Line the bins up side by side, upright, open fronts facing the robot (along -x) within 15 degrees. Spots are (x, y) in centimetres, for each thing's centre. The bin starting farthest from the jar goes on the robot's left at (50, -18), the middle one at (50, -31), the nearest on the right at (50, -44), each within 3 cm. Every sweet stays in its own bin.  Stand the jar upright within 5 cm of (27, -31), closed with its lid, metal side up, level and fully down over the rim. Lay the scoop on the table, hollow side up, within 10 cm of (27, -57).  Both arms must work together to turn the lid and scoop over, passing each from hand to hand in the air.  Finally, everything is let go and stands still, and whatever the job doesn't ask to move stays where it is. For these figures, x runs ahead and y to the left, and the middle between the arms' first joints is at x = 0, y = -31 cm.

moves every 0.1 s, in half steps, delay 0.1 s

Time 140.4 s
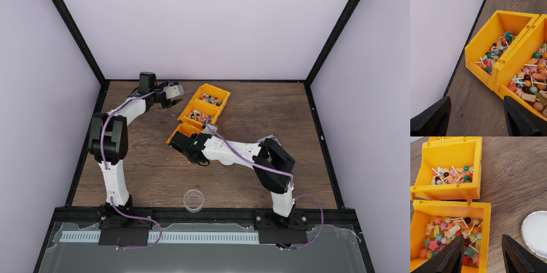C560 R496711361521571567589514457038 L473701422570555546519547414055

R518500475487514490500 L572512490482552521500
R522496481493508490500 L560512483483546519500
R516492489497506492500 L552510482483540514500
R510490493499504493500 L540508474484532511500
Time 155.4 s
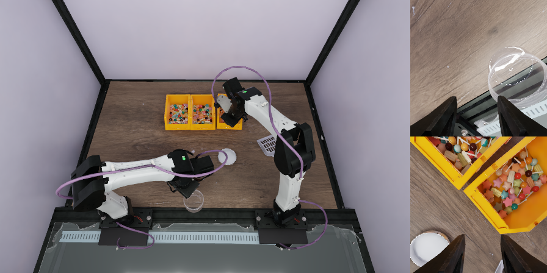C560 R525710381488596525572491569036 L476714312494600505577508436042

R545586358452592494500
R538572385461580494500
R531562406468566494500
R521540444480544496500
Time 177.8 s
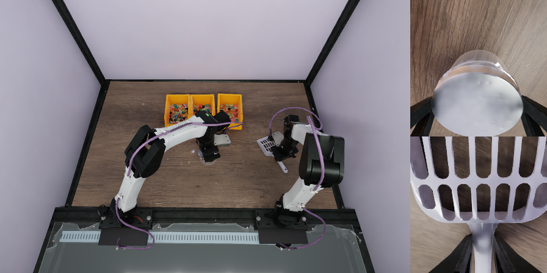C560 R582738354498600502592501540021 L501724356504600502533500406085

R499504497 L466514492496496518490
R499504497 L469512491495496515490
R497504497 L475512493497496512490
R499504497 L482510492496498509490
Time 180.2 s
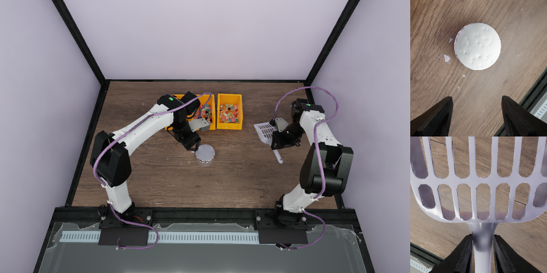C560 R566711356464593501589534530021 L484701352536593488558468425051

R331394521495532590490 L530410507470450401500
R331384526499532591490 L532398512475450399500
R331374530502532593490 L529394513475450399500
R335372532504530594490 L528396517475450399500
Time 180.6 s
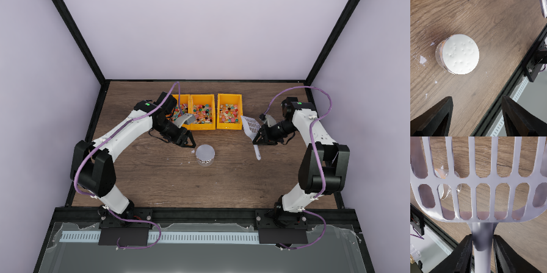C560 R544702358434575505575564517021 L483695350571570491559434453051

R338372529502528595490 L525396522476452402500
R355388532498526589490 L522406529475454408500
R371402539496524583490 L519410537477458413500
R387408542497520575490 L515412540479460419500
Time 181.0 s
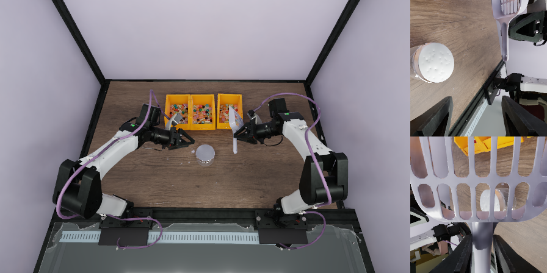C560 R522696360413546515547588501021 L483692351592538506538409485051

R395406543501516571490 L509414539478458420500
R396394541509516569490 L503410532483458425500
R393388538511514568490 L499402528489460427500
R398394533512514567490 L498402523498468440500
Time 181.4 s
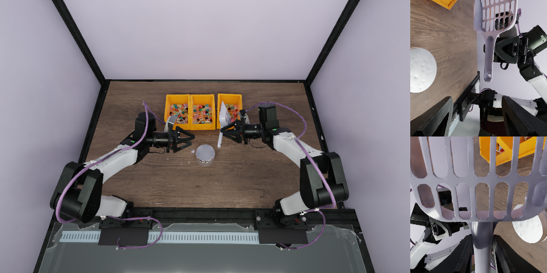C560 R511693364406528521528596496021 L484692353596521517521402503051

R405402532509514563490 L497406521508476453500
R433410527510514551490 L499416517515484465500
R461412520513512539490 L501430513519492478500
R487416514516508527490 L500450509519494487500
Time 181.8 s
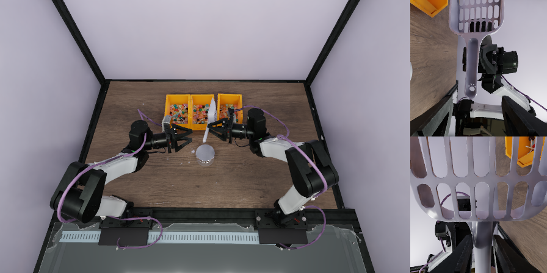C560 R499689367404509525508599492020 L483685355596506526504400508051

R495428507516506518490 L499462506517496490500
R498446504514504513490 L500468504517496492500
R497454501511502509490 L501472503516498494500
R498458499511502509490 L502478501512500497500
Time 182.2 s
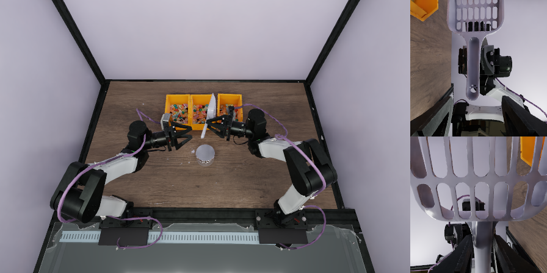C560 R499686368404505527504600494020 L483682356596502528501400505051

R498462499509500509490 L501486498510500498500
R499468497508500506490 L501492498
R497474497507500503490 L501494498
R497482497
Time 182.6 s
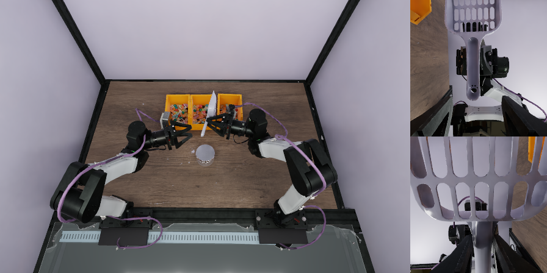C560 R499682368404502528501600498020 L483680356596500528500400501051

R498490499
hold
hold
hold
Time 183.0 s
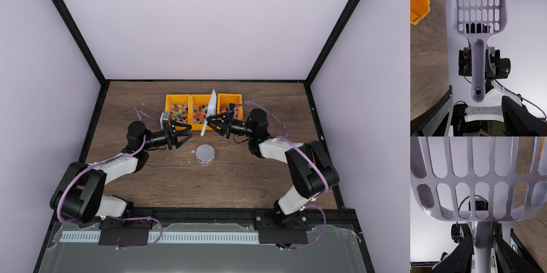C560 R499681368404501528501600499020 L483680356596500528500400500051

hold
hold
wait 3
R499504502
R500506500
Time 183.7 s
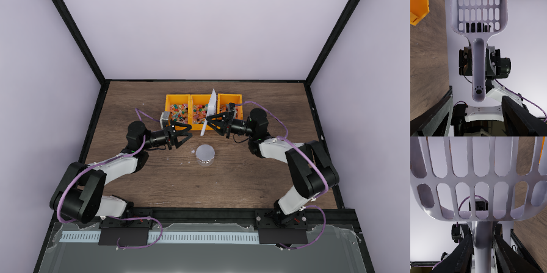C560 R499681368404501528501600499020 L483680356596500528500400500051

R500504500
R500504500
hold
hold
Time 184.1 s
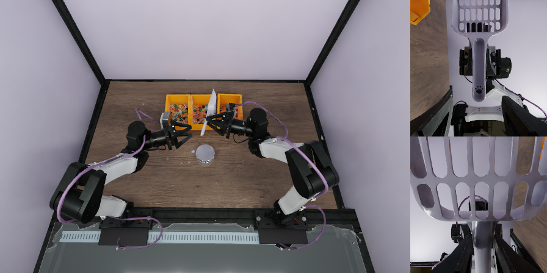C560 R499681368404501528501600499020 L483680356596500528500400501051

hold
L516498503
L533498504
L560498509
L576496521
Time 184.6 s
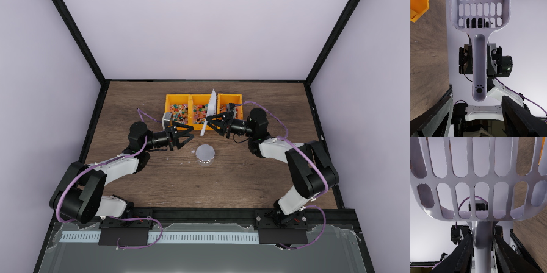C560 R499681368404501528501600499020 L487681354597501526500400501051

L571490532
L560484538505494498500
L533482534506492496500
L517484530506494496500
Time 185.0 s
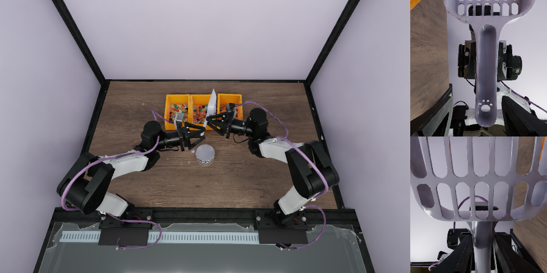C560 R499681368404501528501600499020 L497682356597502525502400503051

L508484521506496496460
L507478518506498496460
L506478516506498496463
R501494498 L505492513503498499482
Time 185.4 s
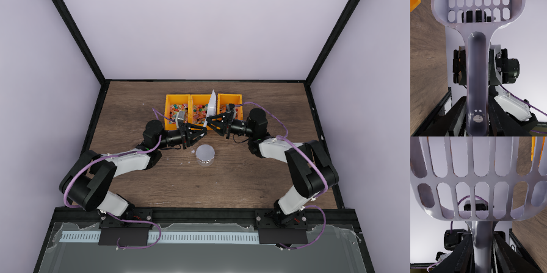C560 R499682369404502528502600498020 L497681357596501527501400501019

R501494498 L505492513503498499482
R499494497 L505492513503498499482
R497494497501498503524 L502492510
R496496494501496503524 L499494506
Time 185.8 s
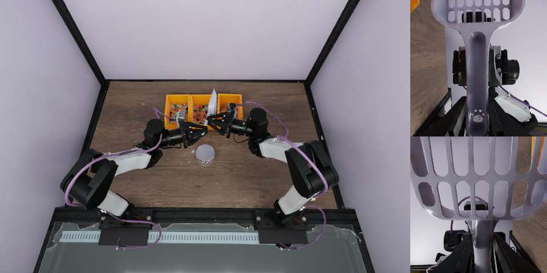C560 R500681370405502530501600499021 L498681358596501527501400500019

R495498491499496502522 L498496504
R498502495
R501506498
R501506498 L499502497
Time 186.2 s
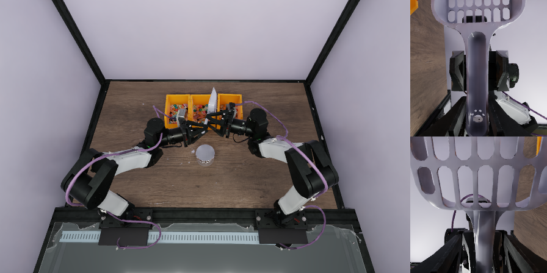C560 R499680369404500529500600500043 L498680359596500528500400500019

R501506498 L500502496
R522486490504500502500 L500500496
R545468478510500502500 L499500497
R588460465515502500500 L499500497
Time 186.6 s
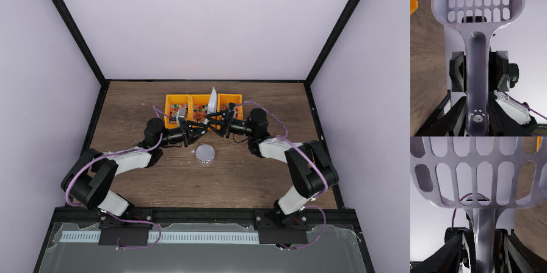C560 R500680367404500527500600500043 L498680359596500528500400500019

R622454456519504496500
R638472465523510482500 L510514493507506510490
R632500473524512467500 L517526490515512520490
R616532486519516452500 L536550483529520539490
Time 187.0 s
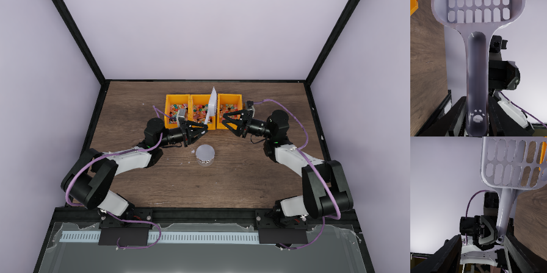C560 R522670364406500535506598516043 L499682359596504527505400496019

R606556499514520443500 L553566480540528553490
R609552507521526433500 L564582474548536565490
R619548507527530424500 L563598471549538572490
R628542502534534419500 L557608471550538575490
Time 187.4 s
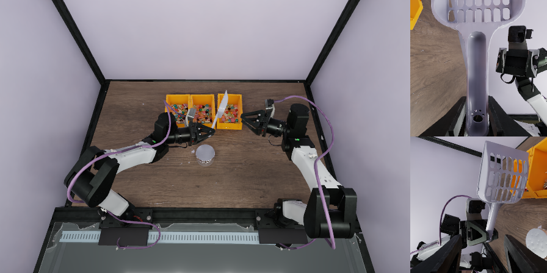C560 R536672366414517547532592525043 L508687357596521517524406475019

R634534498537536416500 L552614471551536577490
R634528498541536413500 L551616470553536578490
R638520500542536411500 L552616473554534581490
R638512504544536410500 L554614472555534579490
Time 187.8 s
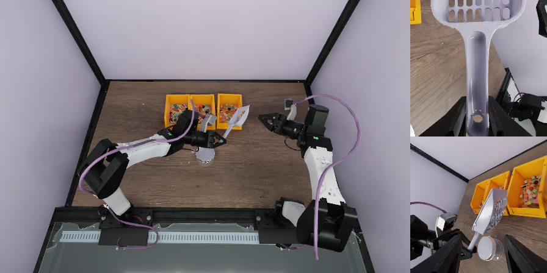C560 R556675367434534567567568531043 L519700353587549509546429447019

R641506508544536410500 L553614475555534579490
R644502511546536411500 L554614476555532579490
R643508513543538414500 L555612479556532580490
R625516514535532426500 L552614482554530575490
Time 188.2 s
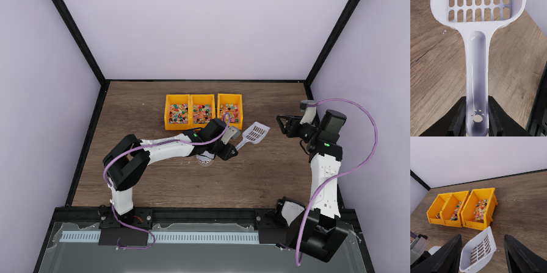C560 R575674368462537585591530528043 L532715349567573512553464423019

R605516514528526438500 L547616484552528571490
R571506512519516456500 L519604496537518554490
R545500507513510471500 L498590504525508537490
R526502505508508482500 L483552510514500522490
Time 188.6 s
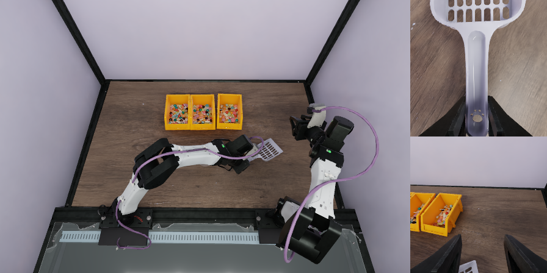C560 R586674370478533592597505522043 L541733344547586519546495411019

R520508500503506488500 L485520513509498510490
R518512499501506492500 L491506509504498506490
R514510498499506493500 L493504506
R512510497500506496500 L494504504501498503526
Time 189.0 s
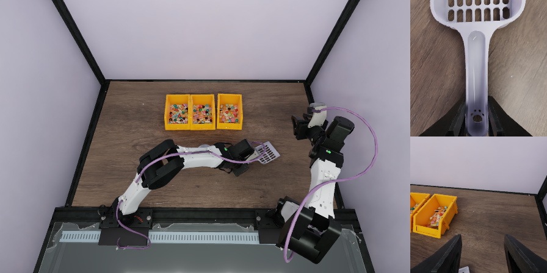C560 R587675370480532592598502521043 L540734345545587522546499411019

R510506498 L494504504501498503526
R505504498 L495504502499498502524
L495504502
R500494500 L496504500
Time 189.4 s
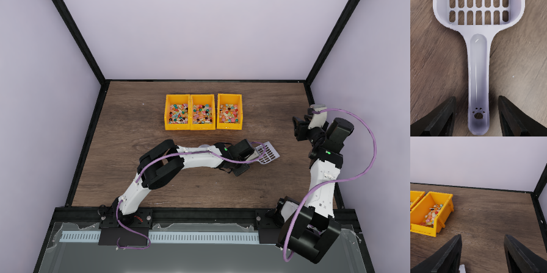C560 R588676370482533593598500519043 L540734345544587522546500411044

R498496499 L496504500
L497504501
L492456499502498496500
L487408494504498491500
L468380484504498491500
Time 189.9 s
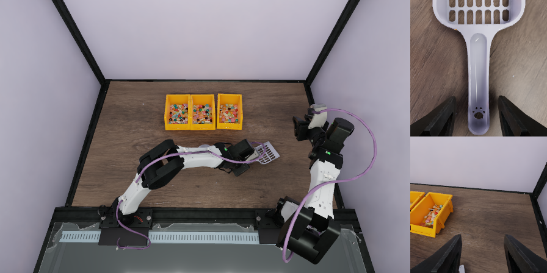C560 R588676370482533593598500519043 L539733345543587522546500411044

L455354478505500489500
L449394473501500498500
L447454472496500509500
L456504476494498515500
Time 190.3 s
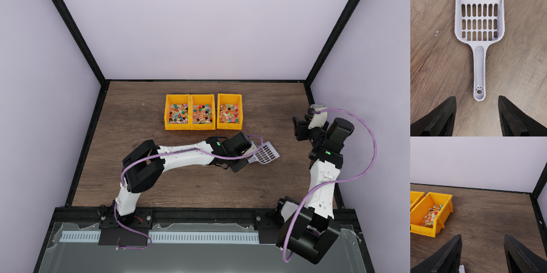C560 R588676370482533593598500519043 L535714343549583525546499411044

L462526481494498515500
L475514487496500509500
L485506489
L489502491
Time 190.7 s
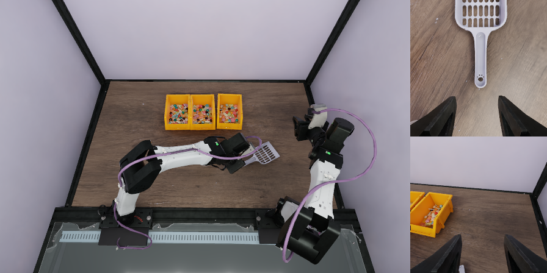C560 R588676370482533593598500519043 L532717342544587523546500411044

L491500491
L492500492
L496494494
L500490496
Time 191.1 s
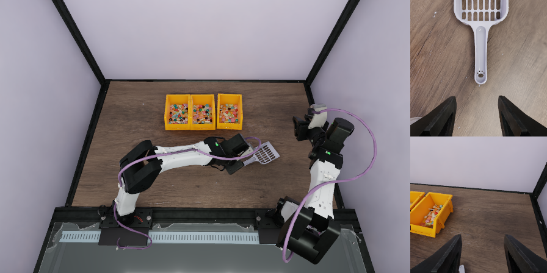C560 R588676370482533593598500519043 L531718341542588522546500411044

L501488498
L501488498
L500490500
L500496500
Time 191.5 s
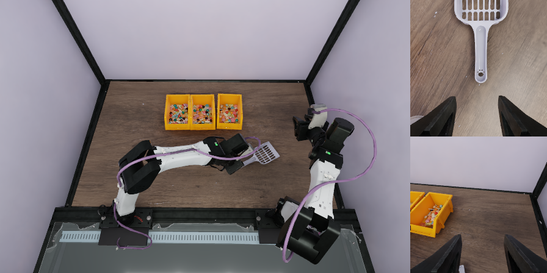C560 R588676370482533593598500519043 L530717341543587523546500411044

L500500500
hold
hold
hold
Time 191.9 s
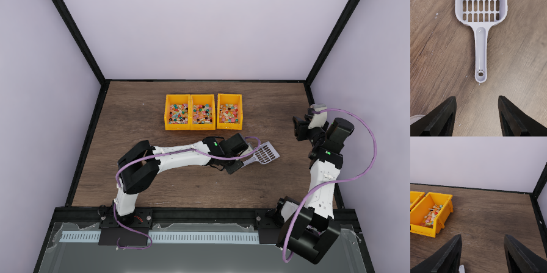C560 R588676370482533593598500519043 L530717341543587523546500411044

hold
hold
hold
hold
